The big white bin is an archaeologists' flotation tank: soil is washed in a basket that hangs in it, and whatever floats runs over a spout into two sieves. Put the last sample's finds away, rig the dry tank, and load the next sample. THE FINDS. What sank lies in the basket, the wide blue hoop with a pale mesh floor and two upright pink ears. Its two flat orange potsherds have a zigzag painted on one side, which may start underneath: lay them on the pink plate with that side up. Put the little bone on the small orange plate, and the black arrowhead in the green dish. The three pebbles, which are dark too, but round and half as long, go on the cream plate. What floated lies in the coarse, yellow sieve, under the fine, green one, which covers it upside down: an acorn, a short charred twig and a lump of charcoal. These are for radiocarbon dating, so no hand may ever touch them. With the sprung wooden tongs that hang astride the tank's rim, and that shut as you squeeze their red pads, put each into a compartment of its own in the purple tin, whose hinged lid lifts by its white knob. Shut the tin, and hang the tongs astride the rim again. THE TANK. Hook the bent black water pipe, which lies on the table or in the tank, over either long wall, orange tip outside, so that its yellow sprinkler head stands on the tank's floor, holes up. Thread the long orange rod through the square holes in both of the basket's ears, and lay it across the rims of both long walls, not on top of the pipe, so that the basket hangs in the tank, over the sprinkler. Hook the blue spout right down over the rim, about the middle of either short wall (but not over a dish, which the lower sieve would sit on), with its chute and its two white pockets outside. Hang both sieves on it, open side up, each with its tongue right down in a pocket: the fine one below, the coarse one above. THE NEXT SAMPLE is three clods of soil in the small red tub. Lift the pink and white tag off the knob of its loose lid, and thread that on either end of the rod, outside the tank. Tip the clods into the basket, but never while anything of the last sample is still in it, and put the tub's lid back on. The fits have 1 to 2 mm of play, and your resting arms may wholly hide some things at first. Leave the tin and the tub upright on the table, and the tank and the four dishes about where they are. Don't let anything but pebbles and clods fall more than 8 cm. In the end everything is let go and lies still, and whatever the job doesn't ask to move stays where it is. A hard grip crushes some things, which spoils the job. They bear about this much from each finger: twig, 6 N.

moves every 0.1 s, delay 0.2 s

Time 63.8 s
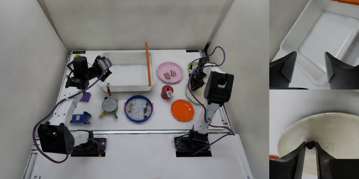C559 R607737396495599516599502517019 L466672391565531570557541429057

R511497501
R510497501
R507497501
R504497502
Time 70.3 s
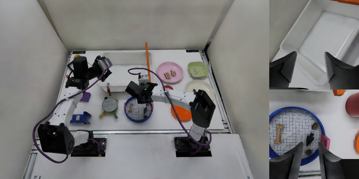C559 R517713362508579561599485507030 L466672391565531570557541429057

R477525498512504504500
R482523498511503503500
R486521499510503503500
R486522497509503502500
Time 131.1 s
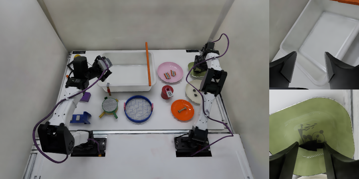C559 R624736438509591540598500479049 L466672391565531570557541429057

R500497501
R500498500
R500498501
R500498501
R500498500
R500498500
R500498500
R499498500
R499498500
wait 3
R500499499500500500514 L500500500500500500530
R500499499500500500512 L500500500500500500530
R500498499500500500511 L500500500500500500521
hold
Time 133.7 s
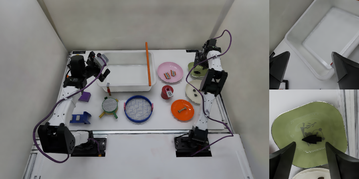C559 R624727440510590543598500479060 L458671394553532578569537438086

R497509491495500502500 L458492517493472492500
R498508494496500501500 L458491516494472492500
R498508494496500501500 L458491516495472491500
R498508495497500501500 L458492516496473491500
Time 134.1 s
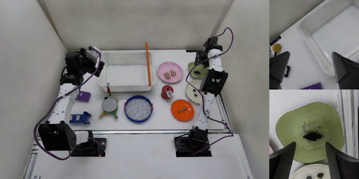C559 R624725440510590543598500479060 L446668399535534587584529455086

R500507497 L458494515497473491500
R500506499 L462498513497475492500
R500506499 L465499512498477493500
R499506499 L467504512500478493500
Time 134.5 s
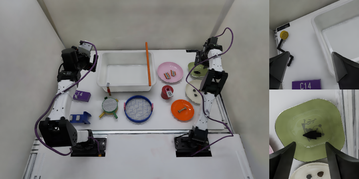C559 R624725439509591541598500479060 L435667403515536592595521476086

R500505500 L467507512501478494500
R500505500 L465516514502478494500
R500505500 L464525515503477493500
R500505500 L468530513502480494500
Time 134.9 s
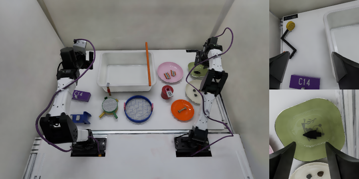C559 R624725438509591541598500479060 L427670405500538593599515494086

R499505500 L469534512503480494500
R500505500 L469531513505480495500
R500505500 L468531514506479495500
R500505500 L466533515506479495500
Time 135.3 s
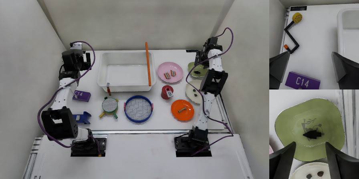C559 R624725438509591541598500479060 L419680408486540591599510511086

R500504500 L466533514507479495500
L466532513508479495500
L466531513509478495500
L466530513509478496500
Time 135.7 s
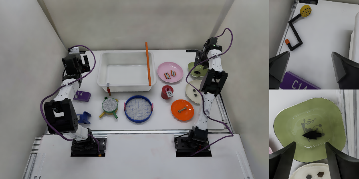C559 R624726438509591540598500479060 L411693411472540587596505528086

L466530512510478496500
L466531511510478496500
L465531510510478496500
L466529510510479497500
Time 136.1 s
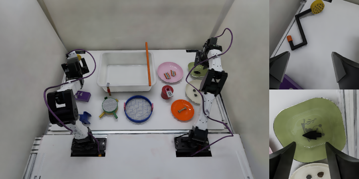C559 R624726438509591540598500479060 L403705414459539582590500545086

L474518506509484498500
L477513505509485499500
L479509504509487499500
L480512504508487499500
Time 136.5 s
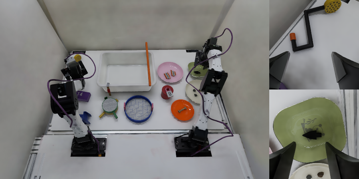C559 R624726438509591540598500479060 L396716417448537577581496558086

L481514503506488499500
L483510502506489499500
L485504503506490500500
L485500504507491500500
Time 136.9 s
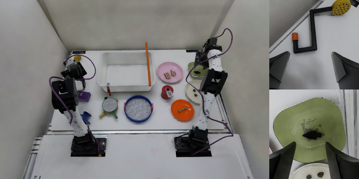C559 R624726438509591540598500479060 L392722417442536573576492565086

L486500504506492500500
L486499504506493500500
L487498505506493500500
L487497506506493501500
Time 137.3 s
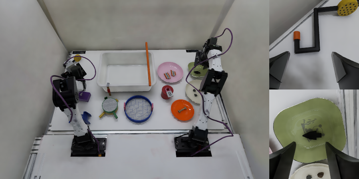C559 R624726438509591540598500479060 L390725417438535571573490568086

L489495506505494501500
L490493505505495501500
L491491504505496501500
L492490504504496501500
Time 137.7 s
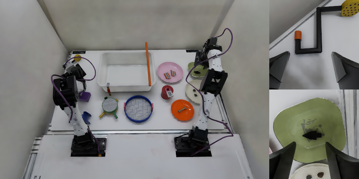C559 R624726438509591540598500479060 L389727418437535569571489570086

L492491504504496501500
L493491504504496501500
L494493503503497501500
L495496501502497501500
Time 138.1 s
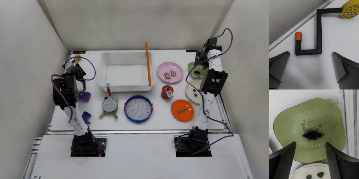C559 R624726438509591540598500479060 L388726418436533569570488571086

L497500500
hold
hold
hold
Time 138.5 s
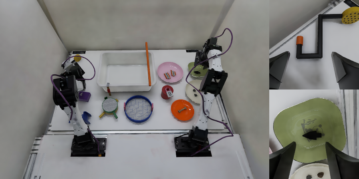C559 R624726438509591540598500479060 L386725419433531568568487572086

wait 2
L496507504
L492514508501499501500
L490518509
L491518507501499502500
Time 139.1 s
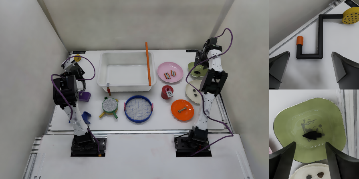C559 R624726438509591540598500479060 L386726419433530568567487573086

L493512506
L494505507
L495502508
L495503506
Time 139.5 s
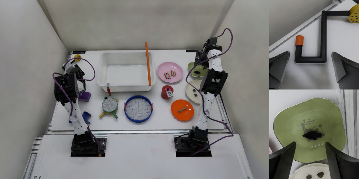C559 R624726438509591540598500479060 L383732421432530567566487574086

L495506505
L496507504
L496507503
L498505502
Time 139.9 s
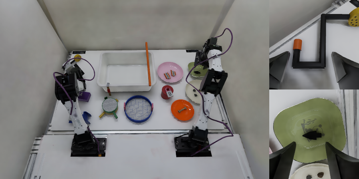C559 R624726438509591540598500479060 L382733423431528567566486574086

L500502501
hold
hold
hold
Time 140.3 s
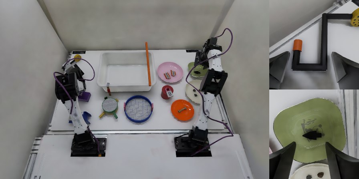C559 R624726438509591540598500479060 L381735424431528566565486574086

hold
L501501500498502501460
L501501500499501501460
L501501501499501500460
L501501500499501500460
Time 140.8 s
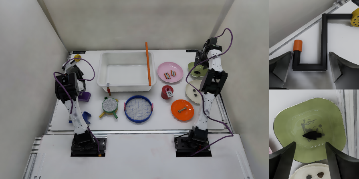C559 R624726438509591540598500479060 L381735424431528567566487574073

L501501500499501500460
L500501500499501500460
L500489500500500499490
L500475500501499498490
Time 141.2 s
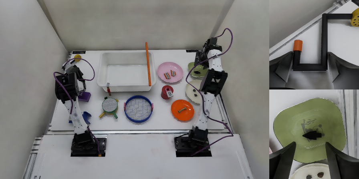C559 R624726438509591540598500479060 L381735424431528567566487574070

L501463499
L501450499
L500453500503499499490
L500458503505499500490
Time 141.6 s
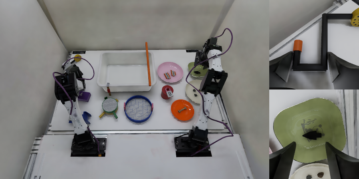C559 R624726438509591540598500479060 L381733423432531566566489574070

L500468504506499500490
L500476503505499500490
L500477503506499500490
L499474504507499500490
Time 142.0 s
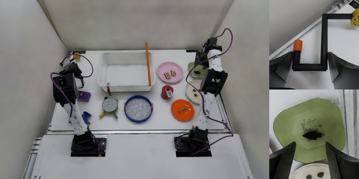C559 R624726438509591540598500479060 L381728423432533566566490574070

L499473505508499500490
L499473505508499500490
L499474505508499500490
L499478505507499500490
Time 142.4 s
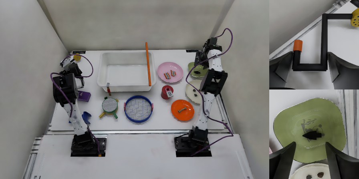C559 R624726438509591540598500479060 L381728422432533565566490574070

L499486504505499500490
L500495502503499500490
hold
L500502500
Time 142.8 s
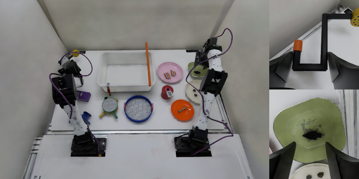C559 R624726438509591540598500479060 L381721424432529567566486574070

L499502499
L499502499
L499503499
L499504498
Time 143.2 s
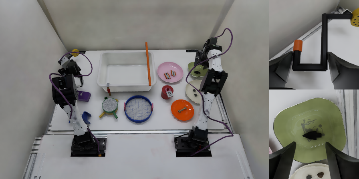C559 R624726438509591540598500479060 L381721424431528567566485574070

L499505498
L500505498
L500506498
L500506498
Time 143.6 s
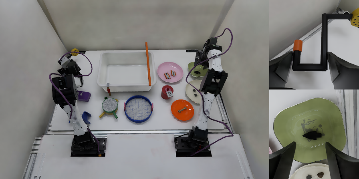C559 R624726438509591540598500479060 L381720424431527567566485574070

L500506498
L501506499
L501506499
L501505499
L500505498
L501494499
L502482499
L508477497499502497490
L513470495500503495490
L529456492502506487490
L545448488502509481490
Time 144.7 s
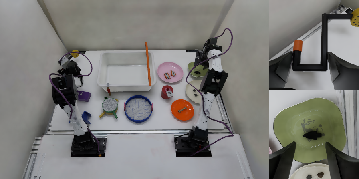C559 R624726438509591540598500479060 L381721423431531566565487575070

L560449484500511475490
L567454481497512472490
L567462480494511470490
L564468479491509470490
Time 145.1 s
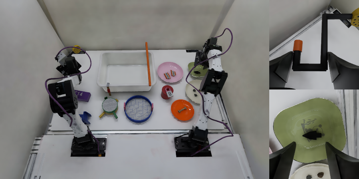C559 R624726438509591540598500479060 L390706419439537570566475571070

L562470476489507470490
L563471473488506470490
L563469470487504470490
L563467467487503470490
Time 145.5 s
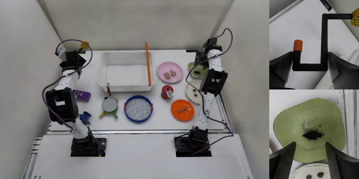C559 R624726438509591540598500479060 L407695417456553573563460567070

L559470467486502472490
L556473466486501474490
L547481468487500478490
L547489467485499478490
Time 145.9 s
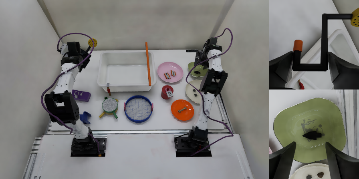C559 R624726438509591540598500479060 L423685413473567569554451569070

L548496467483498478490
L539499472485498482490
L542504474484498482490
L544510473482497482490
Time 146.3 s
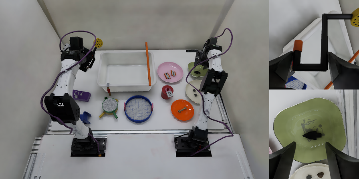C559 R624726438509591540598500479060 L435679407485577563543448574070

L538510475483497484490
L542509474482497484490
L543509472481495483490
L538506475483495486490
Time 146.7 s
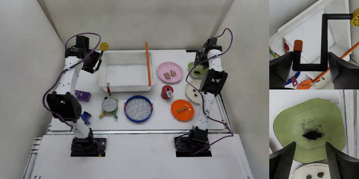C559 R624726438509591540598500479060 L446681403495585553533451581070

L542508472481495486490
L543509470479494486490
L537507473481494488490
L539508470479493488490
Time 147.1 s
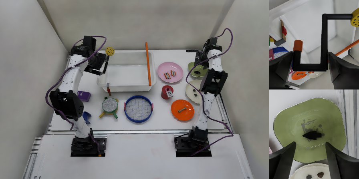C559 R624726438509591540598500479060 L456684399503590543523458588070

L541508468477491489490
L535506471479492490490
L538508469477492491490
L538509467476491492490
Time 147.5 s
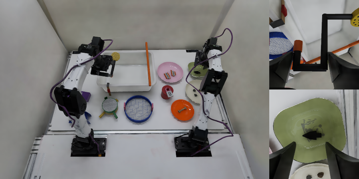C559 R624726438509591540598500479060 L468686395510595531513468594070

L532507469478492494490
L532508468478492494490
L527507469479492495490
L523506471480492496490
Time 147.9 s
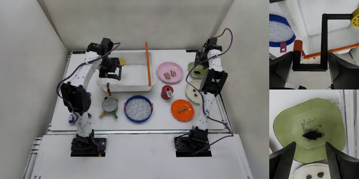C559 R624726438509591540598500479060 L479689392515597518505481598070

L517504474483495498490
L512505476485497499490
L509506477487498499490
L506508479489499499490
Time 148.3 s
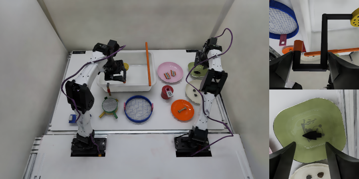C559 R624726438509591540598500479060 L485691389518598509497491600070

L504510479489500499490
L503513479490500500490
L502514480490501500490
L502513481492501500490
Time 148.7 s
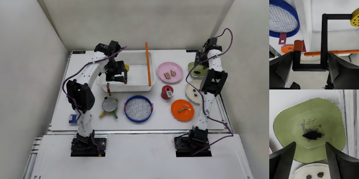C559 R624726438509591540598500479060 L486693388518598507495494600070

L503510482493501500490
L503506482493501499490
L503501482493502499490
L502498482494502499490
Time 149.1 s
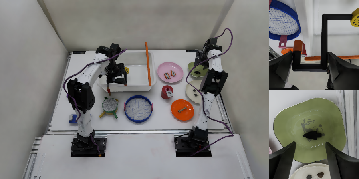C559 R624726438509591540598500479060 L486698388518598505494496600070

L501498481493502499490
L501498480493502500490
L501498480493502500490
L500499480493502500490
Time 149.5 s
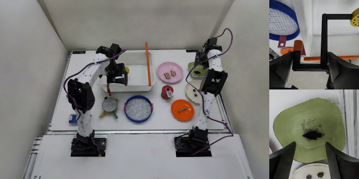C559 R624726438509591540598500479060 L487698388518598505494496600070

L499499482493501500490
L498499486495501500490
L498498491
L498497495
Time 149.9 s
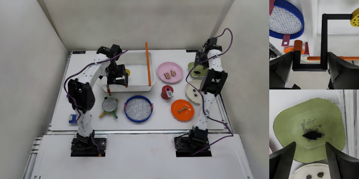C559 R624726438509591540598500479060 L487698385519598500495501600070

L499497498
L500498500
hold
L500501502
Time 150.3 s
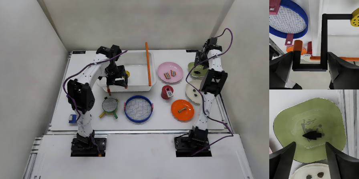C559 R624726438509591540598500479060 L487697383519598498495503600070

L500501502
L500501502
L500501502
L500501502
hold
L500501502
L500501502
L500501502
L500501502
hold
L501510504
L502520506501500500490
L502529507
L501532506
L502527507
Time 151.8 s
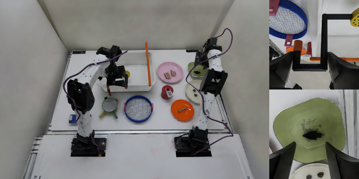C559 R624726438509591540598500479060 L487700383519598498496502600070

L502518508
L501515507
L501513506
L500515504
